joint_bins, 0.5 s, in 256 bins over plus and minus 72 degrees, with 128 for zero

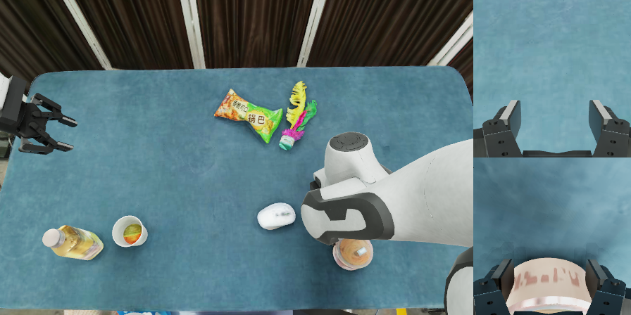R joints -4 9 6 -159 -18 142 -51, 264 -264 27, -40 -19 -89, 42 -91 1, 56. L joints 13 12 20 -123 -36 110 95, 464 413 190, 3 -57 -82, -100 -5 0, 54. Camera 148 -6 864, 36 2 -93, 2 -100 -2

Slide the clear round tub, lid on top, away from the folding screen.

128 128 128 128 128 128 128 169 128 128 128 128 128 128 128 161
